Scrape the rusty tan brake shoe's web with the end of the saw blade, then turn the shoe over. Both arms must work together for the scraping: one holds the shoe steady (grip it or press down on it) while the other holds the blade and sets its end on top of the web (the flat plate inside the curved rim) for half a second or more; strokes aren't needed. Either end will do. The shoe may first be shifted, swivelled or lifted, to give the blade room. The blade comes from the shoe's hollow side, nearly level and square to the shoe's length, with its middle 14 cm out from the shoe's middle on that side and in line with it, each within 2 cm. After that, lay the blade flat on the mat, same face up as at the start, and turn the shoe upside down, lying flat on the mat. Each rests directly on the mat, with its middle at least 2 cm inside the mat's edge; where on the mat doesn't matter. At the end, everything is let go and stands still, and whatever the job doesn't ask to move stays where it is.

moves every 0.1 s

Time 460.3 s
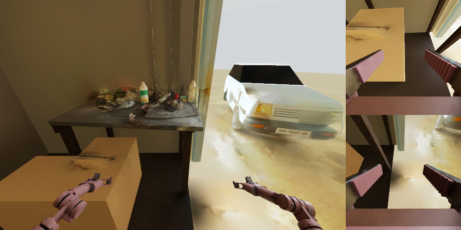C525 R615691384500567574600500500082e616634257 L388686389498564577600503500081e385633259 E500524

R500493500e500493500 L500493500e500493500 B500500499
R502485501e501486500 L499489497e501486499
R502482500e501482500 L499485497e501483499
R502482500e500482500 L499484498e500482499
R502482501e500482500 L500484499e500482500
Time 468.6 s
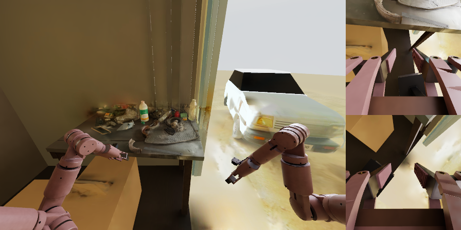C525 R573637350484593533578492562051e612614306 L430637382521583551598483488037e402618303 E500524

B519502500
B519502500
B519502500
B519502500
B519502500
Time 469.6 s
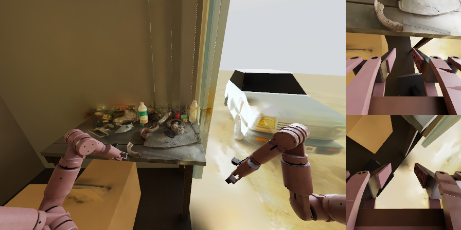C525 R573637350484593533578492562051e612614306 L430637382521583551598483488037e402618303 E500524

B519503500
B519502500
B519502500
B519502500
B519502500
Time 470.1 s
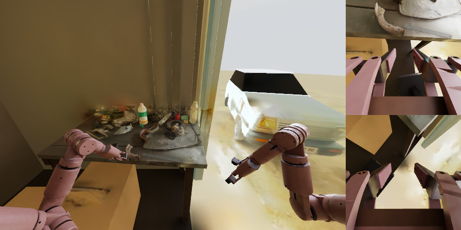C525 R573637350484593533578492562051e612614306 L430637382521583551598483488037e402618303 E500524

B519502500
B519502500
B519502500
B519502500
B519502500
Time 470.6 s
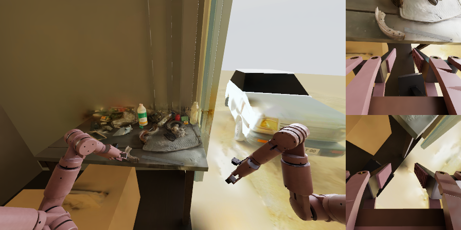C525 R573637350484593533578492562051e612614306 L430637382521583551598483488037e402618303 E500524

B519502500
B519502500
B519502500
B519502500
B519502500
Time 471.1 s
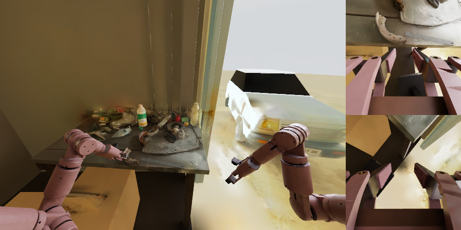C525 R573637350484593533578492562051e612614306 L430637382521583551598483488037e402618303 E500524

B519502500
B519502500
B519502500
B519502500
B519502500
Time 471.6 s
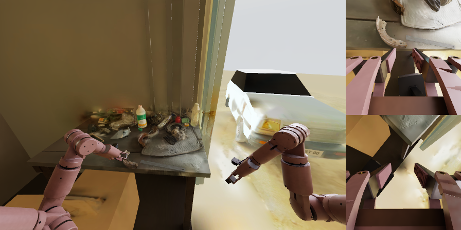C525 R573637350484593533578492562051e612614306 L430637382521583551598483488037e402618303 E500524

B519502500
B519502500
B519502500
B519502500
B519502500
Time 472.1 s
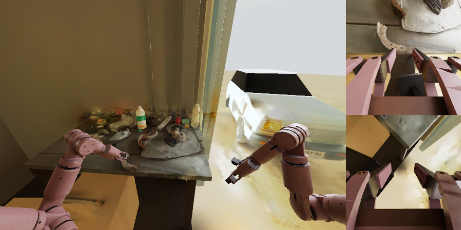C525 R573637350484593533578492562051e612614306 L430637382521583551598483488037e402618303 E500524

B519502500
B519502500
B519503500
B519503500
B519502500
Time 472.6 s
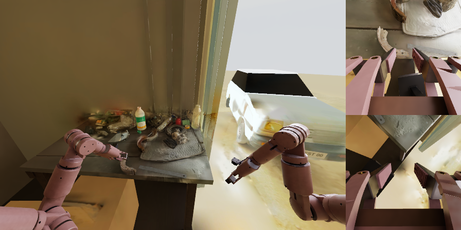C525 R573637350484593533578492562051e612614306 L430637382521583551598483488037e402618303 E500524

B520502500
B520502500
B520502500
B519502500
B519502500
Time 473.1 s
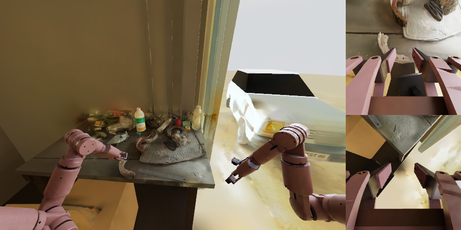C525 R573637350484593533578492562051e612614306 L430637382521583551598483488037e402618303 E500524

B519502500
B519502500
B519502500
B519502500
B519502500
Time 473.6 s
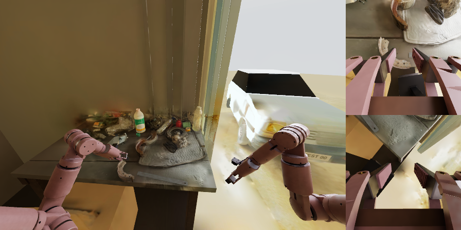C525 R573637350484593533578492562051e612614306 L430637382521583551598483488037e402618303 E500524

B519502500
B519502500
B519502500
B519502500
B519502500
